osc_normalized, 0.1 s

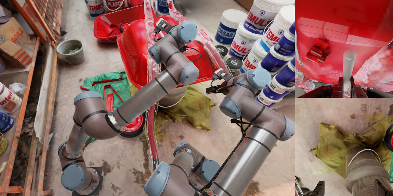R 375 -413 609, 47 3 -88, -3 100 2, 87. L 643 -147 765, 79 13 -60, -28 95 -16, 14. Camera -102 -20 1275, 56 -2 -83, -3 -100 0

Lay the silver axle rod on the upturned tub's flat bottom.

[0.000, 0.000, 0.000, 0.000, 0.000, 0.000, -0.99, 0.019, 0.005, -0.037, 0.002, 0.004, -0.001, 1.00]
